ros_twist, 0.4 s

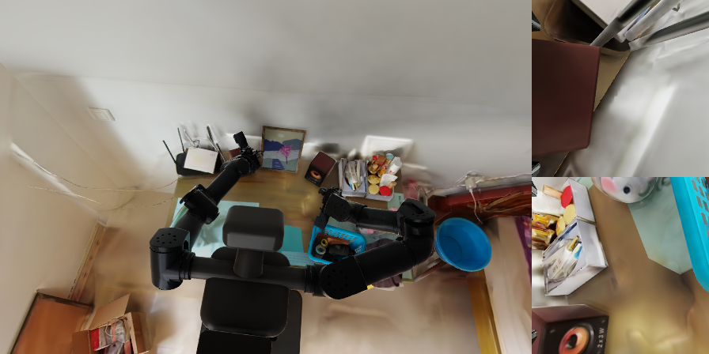R 430 -329 217, 50 -31 -81, 43 90 -8, 106. L 630 127 123, 48 31 -82, 56 -83 1, 107. Camera -147 -42 1446, 46 3 -89, 10 -99 2

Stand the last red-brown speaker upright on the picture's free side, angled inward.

right_twist: {linear: {x: 0.000, y: 0.000, z: 0.000}, angular: {x: 0.00, y: 0.00, z: 0.00}}
right_gripper: {position: 0.107}
left_twist: {linear: {x: -0.079, y: -0.052, z: 0.140}, angular: {x: 0.01, y: 0.00, z: 0.00}}
left_gripper: {position: 0.107}
